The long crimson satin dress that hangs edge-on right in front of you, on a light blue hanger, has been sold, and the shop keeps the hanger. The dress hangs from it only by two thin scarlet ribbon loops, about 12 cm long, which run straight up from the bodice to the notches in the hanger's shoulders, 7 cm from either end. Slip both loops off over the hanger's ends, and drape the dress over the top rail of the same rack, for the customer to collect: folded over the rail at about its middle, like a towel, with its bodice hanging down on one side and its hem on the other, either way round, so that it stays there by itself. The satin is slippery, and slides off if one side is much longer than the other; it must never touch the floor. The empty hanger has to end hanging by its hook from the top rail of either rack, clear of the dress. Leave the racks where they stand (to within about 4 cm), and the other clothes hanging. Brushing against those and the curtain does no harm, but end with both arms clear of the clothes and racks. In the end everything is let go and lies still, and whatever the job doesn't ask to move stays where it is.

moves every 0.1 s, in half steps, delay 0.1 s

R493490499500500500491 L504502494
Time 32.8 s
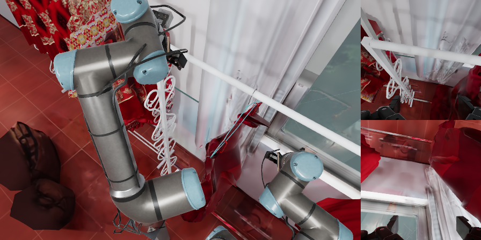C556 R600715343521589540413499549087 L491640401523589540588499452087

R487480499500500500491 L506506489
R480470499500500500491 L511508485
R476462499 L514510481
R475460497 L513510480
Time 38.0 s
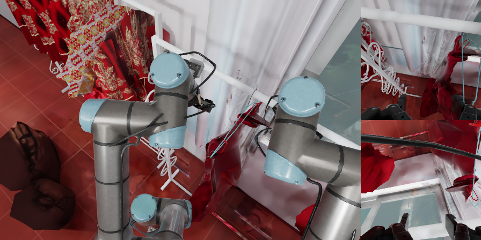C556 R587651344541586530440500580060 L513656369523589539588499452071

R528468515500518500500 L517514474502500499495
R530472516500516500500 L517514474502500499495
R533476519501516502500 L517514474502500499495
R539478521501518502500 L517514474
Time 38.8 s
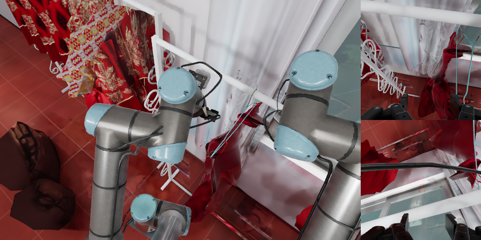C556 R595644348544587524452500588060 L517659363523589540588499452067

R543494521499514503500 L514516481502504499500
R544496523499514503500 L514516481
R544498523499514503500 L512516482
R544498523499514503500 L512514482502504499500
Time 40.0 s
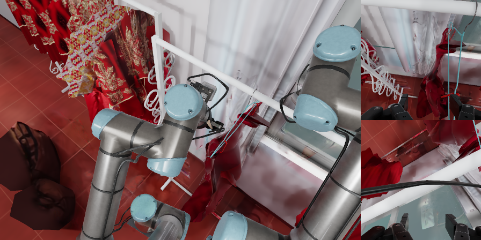C556 R609644356543589516467499594060 L522665357525588540585499448067

R539512521497510508500 L513516488504506499500
R537516522497510508500 L513516488504506499500
R534520521497510510500 L513518488503506497500
R534524521497510510500 L513518488503508497500
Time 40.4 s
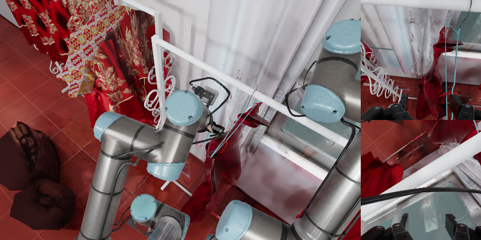C556 R614645359540591513471500596060 L523667356527588540584500446067

R533526523498510512500 L513520488503508497500
R533528523496510512500 L513520488503508497500
R533528523496510512500 L513520488504508499500
R527524519497508510500 L510516492502506499500
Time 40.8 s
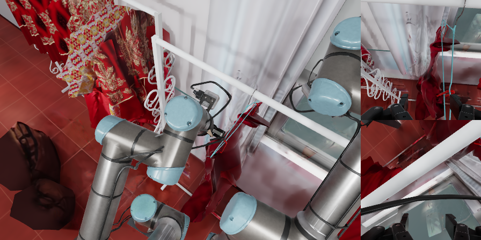C556 R617648361537592510475500597060 L525669355529587540582499443067

R526526516498506512500 L510516492502508499500
R524530516496506512500 L510518492502508499500
R522534517497506514500 L511518491502508499500
R522538517495506515500 L513520490504508499500
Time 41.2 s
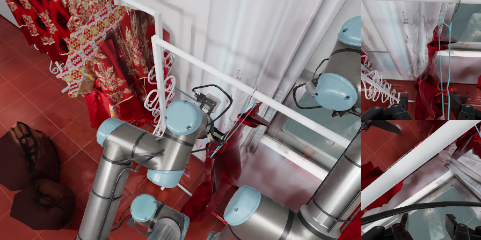C556 R621652364533594508478500597060 L526671354530586540581499441067

R522540517496506517500 L513520490503508497500
R522540517496506517500 L513520490503508497500
R519536516497504514500 L511518491503508497500
R517534515497504514500 L510516492504506499500
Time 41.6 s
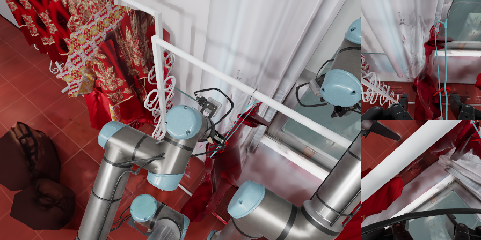C556 R623656366527596505480500598060 L527674353532586540579499438067

R516532513498502512500 L510514492502506499500
R513530512498502512500 L508512493
R511530511498502512500 L506512493502504499500
R510528509497502510500 L506510493
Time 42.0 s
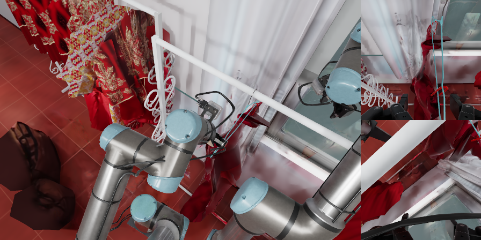C556 R625660367522598504481500598060 L528676352534585540577500436067

R507526508497502510500 L505510496502504499500
R507524506497502510500 L505508496
R507522506499502507500 L505508496502504499500
R507520506499502507500 L505506496
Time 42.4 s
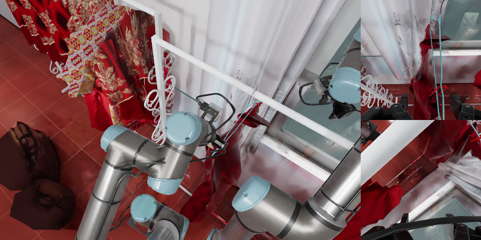C556 R626663368518598503482500598060 L529677351534585540576500435067

R507518506499500507500 L505506496
R507516506498500505500 L505504496
R506514504 L503504497501504497500
R503512503500500504500 L503504497
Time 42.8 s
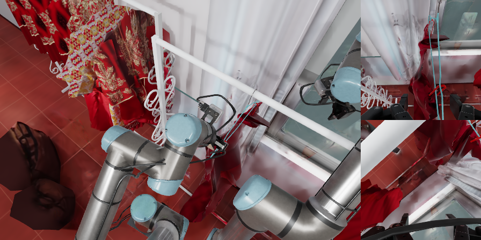C556 R626665369515599503482500598060 L529678351535585540575500434067

R503512503 L503504497
R503510503500502504500 L504504499
R503508503 L504504499
R503506501
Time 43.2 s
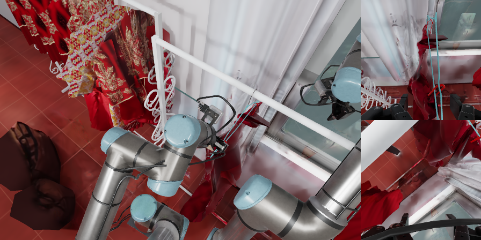C556 R627666369514599502482500598060 L530678350536584540575500433067

R503508503500500504500
R503508503 L501502497
R503510503 L501502497
R503510503499500503500 L501502497502502499500
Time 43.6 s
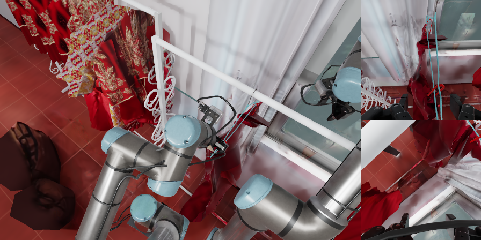C556 R627667369512599502483500598060 L530678350536584540574499433067

R503510503499502503500 L501502497
R503510503 L501504497
R503508503499502503500
R503506503
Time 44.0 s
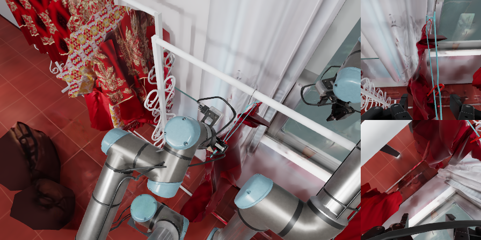C556 R627668370511599502483500599060 L530679350537584540574500433067

R503504503
hold
hold
hold
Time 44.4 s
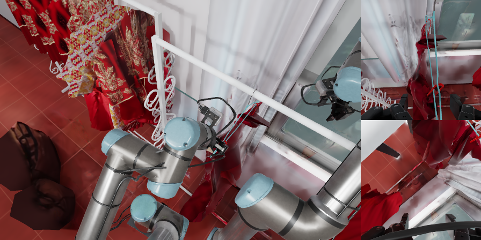C556 R627669370511599502483500599060 L530679350537584540574500433067

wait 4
L509508501
L517516500
L524526501
L530532501499502503500
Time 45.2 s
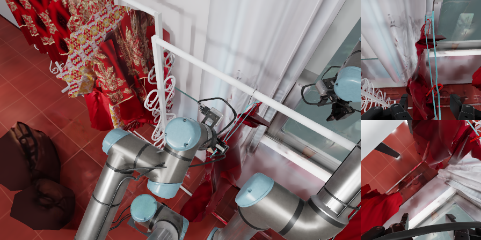C556 R628669370511599502483500599060 L531680350537584540574500433067

L529532501
L529534503
L529536503
L528538506
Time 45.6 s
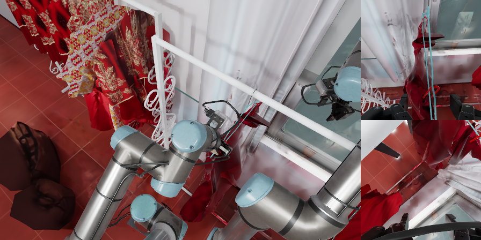C556 R628669370510599502483500599060 L534683350537584540573500432067

L528538506
L522530506
L521532509
L518534512
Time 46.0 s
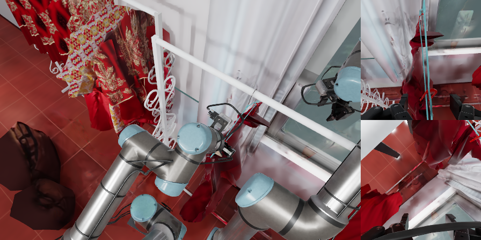C556 R628669370511599502483500599060 L538688350537584539573500432067

L519538516
L517536517
L517538517500500500480
L517540517500500500480
